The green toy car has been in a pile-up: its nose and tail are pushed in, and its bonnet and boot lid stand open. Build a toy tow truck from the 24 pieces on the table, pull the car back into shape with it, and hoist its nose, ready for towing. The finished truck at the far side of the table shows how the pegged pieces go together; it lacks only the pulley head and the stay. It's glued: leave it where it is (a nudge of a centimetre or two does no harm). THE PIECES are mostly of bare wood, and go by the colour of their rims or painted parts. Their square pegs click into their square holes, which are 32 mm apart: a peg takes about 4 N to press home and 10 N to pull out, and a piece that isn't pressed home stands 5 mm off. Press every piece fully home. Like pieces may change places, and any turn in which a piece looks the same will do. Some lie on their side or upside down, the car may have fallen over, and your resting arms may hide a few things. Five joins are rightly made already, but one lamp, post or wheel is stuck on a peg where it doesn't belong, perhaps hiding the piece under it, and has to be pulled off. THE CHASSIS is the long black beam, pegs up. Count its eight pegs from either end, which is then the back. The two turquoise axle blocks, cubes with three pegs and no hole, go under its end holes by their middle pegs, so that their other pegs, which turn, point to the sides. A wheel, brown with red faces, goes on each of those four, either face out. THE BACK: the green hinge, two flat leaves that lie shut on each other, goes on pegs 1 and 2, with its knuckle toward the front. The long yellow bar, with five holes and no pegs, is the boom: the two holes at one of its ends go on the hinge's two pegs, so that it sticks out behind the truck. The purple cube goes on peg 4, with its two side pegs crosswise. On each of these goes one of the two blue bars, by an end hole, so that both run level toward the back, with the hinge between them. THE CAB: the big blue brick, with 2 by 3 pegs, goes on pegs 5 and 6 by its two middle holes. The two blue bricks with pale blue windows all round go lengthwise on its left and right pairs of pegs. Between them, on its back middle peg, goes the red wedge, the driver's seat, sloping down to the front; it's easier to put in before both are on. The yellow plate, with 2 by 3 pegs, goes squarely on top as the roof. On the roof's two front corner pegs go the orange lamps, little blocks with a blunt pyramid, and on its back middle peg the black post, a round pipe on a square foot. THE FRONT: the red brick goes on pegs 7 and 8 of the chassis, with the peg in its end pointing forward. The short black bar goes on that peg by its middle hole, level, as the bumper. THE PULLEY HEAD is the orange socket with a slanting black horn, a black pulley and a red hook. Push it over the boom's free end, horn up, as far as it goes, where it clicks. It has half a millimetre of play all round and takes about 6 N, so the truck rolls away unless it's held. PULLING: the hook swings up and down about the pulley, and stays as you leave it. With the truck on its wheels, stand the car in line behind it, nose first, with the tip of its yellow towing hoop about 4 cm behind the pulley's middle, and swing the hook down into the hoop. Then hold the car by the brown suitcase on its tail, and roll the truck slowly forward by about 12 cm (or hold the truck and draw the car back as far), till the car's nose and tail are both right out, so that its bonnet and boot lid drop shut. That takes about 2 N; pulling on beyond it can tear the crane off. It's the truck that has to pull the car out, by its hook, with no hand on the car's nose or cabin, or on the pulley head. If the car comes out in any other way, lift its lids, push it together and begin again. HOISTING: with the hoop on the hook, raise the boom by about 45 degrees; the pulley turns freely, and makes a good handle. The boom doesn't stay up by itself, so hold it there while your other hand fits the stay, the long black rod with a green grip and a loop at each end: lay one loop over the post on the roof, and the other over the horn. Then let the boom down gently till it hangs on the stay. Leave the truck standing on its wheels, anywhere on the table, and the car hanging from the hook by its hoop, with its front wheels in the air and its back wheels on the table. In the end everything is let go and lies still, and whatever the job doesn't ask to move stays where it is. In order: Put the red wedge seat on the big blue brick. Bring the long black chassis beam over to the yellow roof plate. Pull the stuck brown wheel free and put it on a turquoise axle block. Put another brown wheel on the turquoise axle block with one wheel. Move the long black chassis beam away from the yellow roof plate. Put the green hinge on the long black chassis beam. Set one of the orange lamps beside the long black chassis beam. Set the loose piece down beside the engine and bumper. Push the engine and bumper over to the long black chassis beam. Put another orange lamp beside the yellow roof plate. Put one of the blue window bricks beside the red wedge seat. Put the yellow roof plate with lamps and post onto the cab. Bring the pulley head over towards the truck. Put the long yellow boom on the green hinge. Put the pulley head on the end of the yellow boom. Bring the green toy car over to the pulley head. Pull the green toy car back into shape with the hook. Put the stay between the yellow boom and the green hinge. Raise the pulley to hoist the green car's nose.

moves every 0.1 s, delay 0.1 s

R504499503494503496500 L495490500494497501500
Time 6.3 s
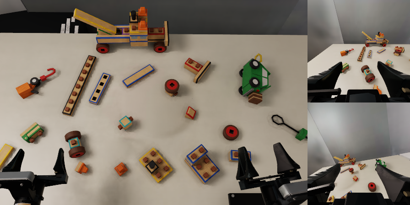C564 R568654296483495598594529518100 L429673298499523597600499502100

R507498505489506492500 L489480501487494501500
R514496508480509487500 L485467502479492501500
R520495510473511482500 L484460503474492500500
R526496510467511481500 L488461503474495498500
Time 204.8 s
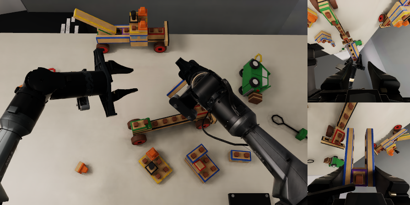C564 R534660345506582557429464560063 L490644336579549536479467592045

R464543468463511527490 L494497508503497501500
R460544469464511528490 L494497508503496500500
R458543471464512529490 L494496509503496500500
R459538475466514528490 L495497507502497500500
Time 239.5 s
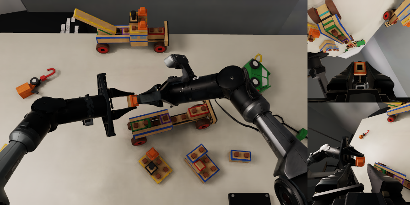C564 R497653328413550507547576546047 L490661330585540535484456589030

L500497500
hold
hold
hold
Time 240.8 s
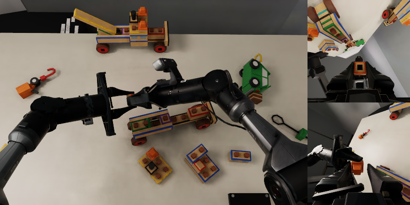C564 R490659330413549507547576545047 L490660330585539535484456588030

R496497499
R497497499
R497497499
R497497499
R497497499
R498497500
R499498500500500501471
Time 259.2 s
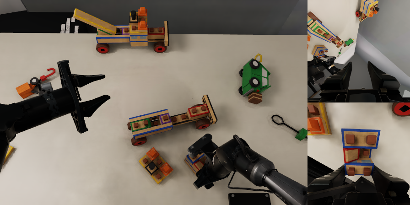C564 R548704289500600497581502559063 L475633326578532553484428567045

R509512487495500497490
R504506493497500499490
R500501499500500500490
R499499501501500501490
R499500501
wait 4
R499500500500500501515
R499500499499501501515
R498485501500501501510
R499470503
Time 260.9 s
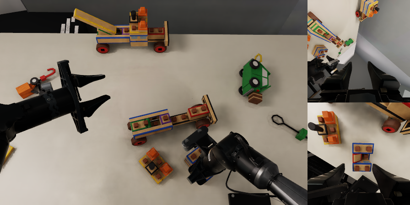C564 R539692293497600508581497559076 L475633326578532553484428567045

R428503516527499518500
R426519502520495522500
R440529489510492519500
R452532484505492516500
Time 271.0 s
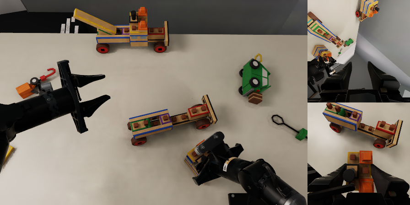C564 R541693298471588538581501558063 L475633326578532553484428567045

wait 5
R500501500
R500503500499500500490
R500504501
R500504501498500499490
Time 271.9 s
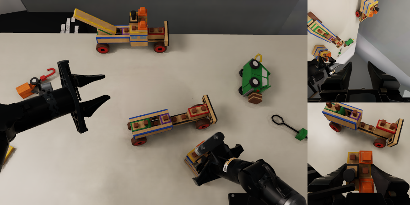C564 R541693298471588538581502558063 L475633326578532553484428567045

R501504501
R501503501
R501502500
R501502500
R501502500
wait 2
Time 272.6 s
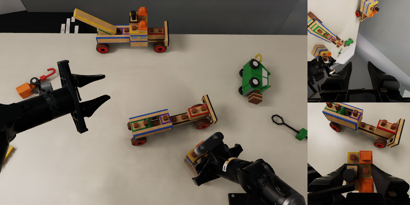C564 R540693298471588538581502559063 L475633326578532553484428567045

hold
hold
R502500500
R502500500
R502500500
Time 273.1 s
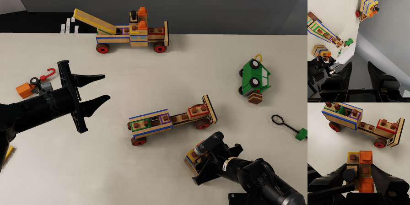C564 R541694298471588537581502558063 L475633326578532553484428567045

R501499500
hold
hold
hold
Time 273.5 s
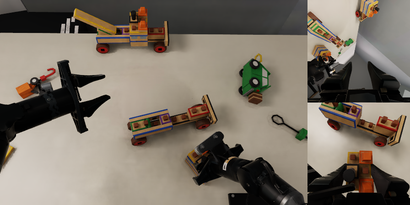C564 R541694298472589536581502558063 L475633326578532553484428567045

hold
R500499500501499502490
R501500500502500503490
R508515487497499499490
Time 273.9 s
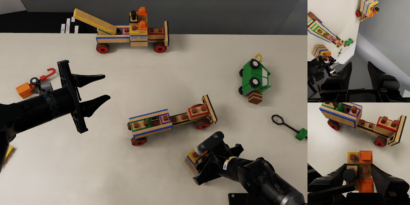C564 R541694298471589536581503559063 L475633326578532553484428567045

R515530475491500495490
R519540467487500492490
R524550458482499489490
R522545462483499490490
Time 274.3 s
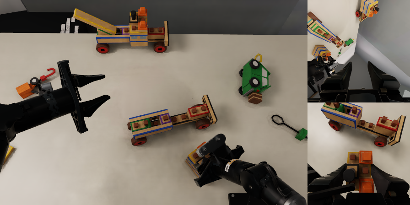C564 R542695297469587538581503559063 L475633326578532553484428567045

R521541462483499490490
R500500500500500500490
R500500500500500500490
R503508494497500498490
R504509494496500498490
R503507494496500498490
R502507495496501498490
R502506495495501498490
R501505496495501498490
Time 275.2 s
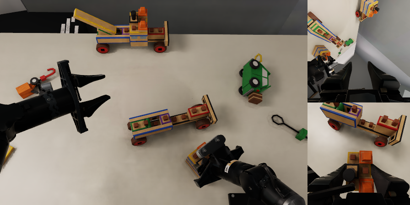C564 R542696297469587539581502559063 L475633326578532553484428567045

R501505496496500498490
R501505496496500498490
R501505495497500498490
R501505495497500498490
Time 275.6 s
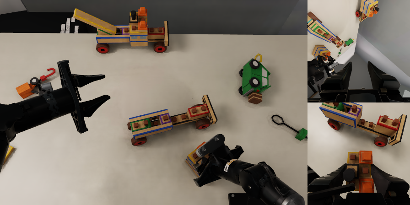C564 R542696298470587538581502559063 L475633326578532553484428567045

R502505495497501498490
R502505496497500499490
R502504497
R501504497
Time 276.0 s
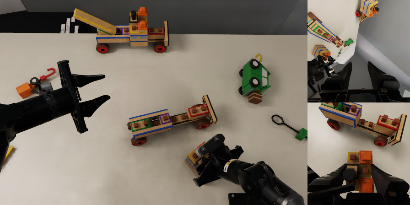C564 R541696298470588538581502558063 L475633326578532553484428567045

R501504497
R501504497
R501502498
R500501499499501500490
R499500500
R499499501500500501490
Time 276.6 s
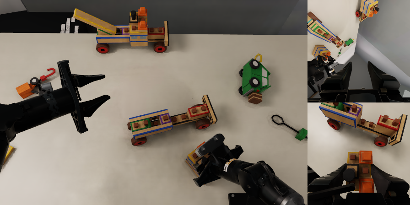C564 R541696298471588538581502559063 L475633326578532553484428567045

hold
hold
hold
hold
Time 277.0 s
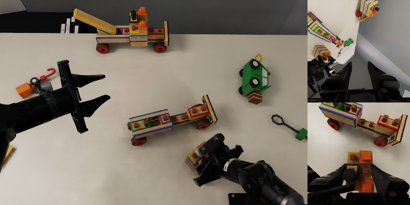C564 R541696298471588537581502559063 L475633326578532553484428567045

R493489508500501501490 L493510507500500506514
R488478515499502501490 L486519514500499513514
R481460528499504502490 L472532524501498523507
R476445538501505502490 L462542532501498530500
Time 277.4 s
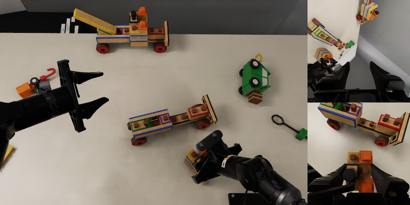C564 R540694299472590532582505557063 L473637328575538554489427567058

R474430549505509502490 L450547536501498535500
R476423554506512501490 L442549538500499538500
R478435560507517500490 L435548536500499538500
R479447564508521499490 L431546535499500538500
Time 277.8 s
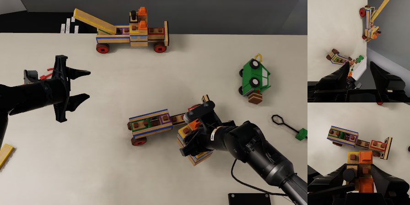C564 R532676313476591533588506548063 L457652338555564554516428568058

R480468562510522500490 L429544532499501537500
R480481558511520501490 L427542530499502537500
R485494540510513502490 L426541527498504537500
R489502525509506503490 L425540525497505537500
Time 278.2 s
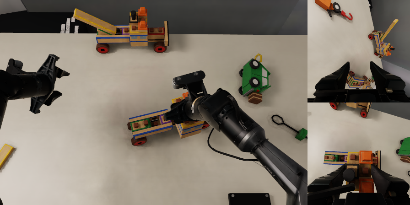C564 R526672330489591539597501526063 L435667348526582551545443569058

R492496516509501504490 L425540523496508536500
R493491511508499503490 L425540521495510536500
R495491508506499502490 L429538519495513535500
R496491506506499502490 L432536518494514533500
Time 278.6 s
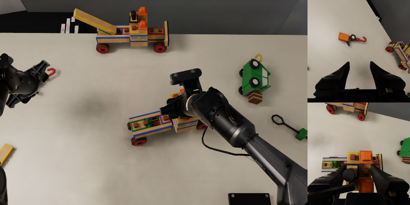C564 R525674333489590543597501523063 L411682353497590544568470567058

R496491506506499502490 L444532517495514527500
R496491506506499502490 L453530517496513523500
R497491505505499502490 L469527516498508514500
R497491504504499501490 L481524515500505508500
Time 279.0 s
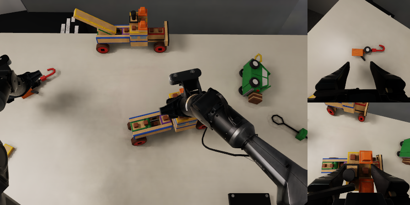C564 R524674334489589544597501523063 L394694357477589539582497557058

R498492503503499501490 L491514512501502503500
R498492502 L495505508
R498493502 L496500506
R499494502 L497498505
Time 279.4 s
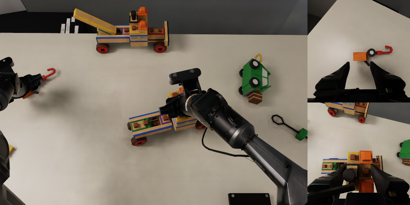C564 R524673335488588546597501523063 L391700359475589538584500554058

R499495501 L497498505
R499496501 L497499505
R499498501 L498499504
L498500502
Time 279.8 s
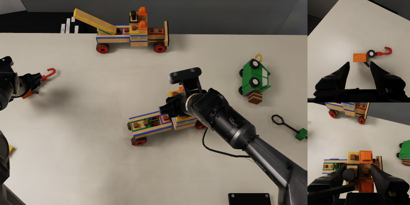C564 R524672335488588546597501524063 L391699360474588539584500554058

hold
hold
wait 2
R500502500501499501490
R499504499
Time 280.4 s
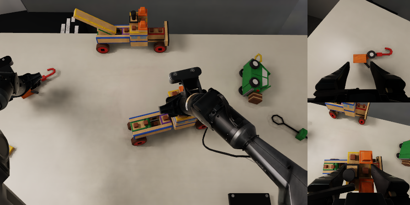C564 R524672335487588547597501524063 L390699360474588540584500554058

R500507499
R502511498
R502513497
R502514498
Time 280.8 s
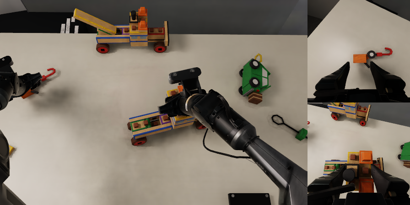C564 R523672335485586548597503525063 L390699360474588540584500554058

R502513498
R502514498
R502516498
R502517498
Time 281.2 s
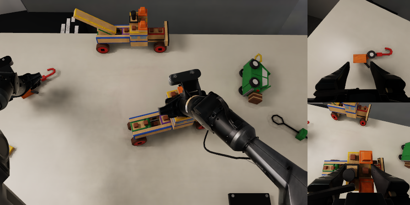C564 R523674335485586549597503525063 L390699360474588540584500554058

R502516498
R500500500500500500490
hold
R500502500
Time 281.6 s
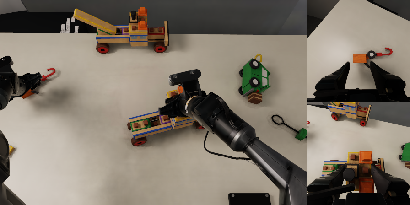C564 R523674336485585550597503525063 L390699360474588540584500554058

hold
R502502498
R503502497
R504502496
R504502495
R504503495
R504505496
R504506496
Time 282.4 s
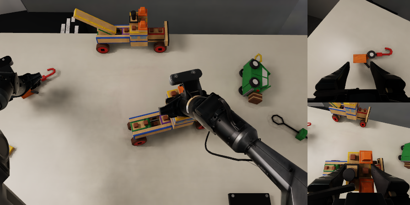C564 R523672335484585550597503525063 L390699360474588540584500554058

R504506496
R503506497
R502504498
R502502499
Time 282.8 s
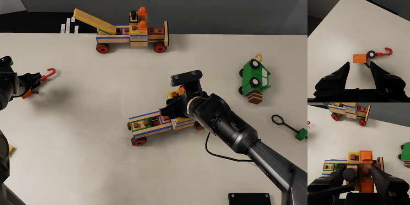C564 R523673335485585550597503525063 L390699360474588540584500554058

R502502499
R501501499
hold
hold
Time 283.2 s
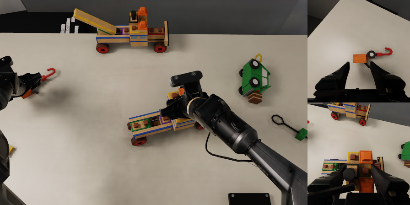C564 R524674334485586549597503525063 L390699360474588540584500554058

hold
R501502500
R501503501
R501504501
R500505501499501499490
R499504502
R499503502
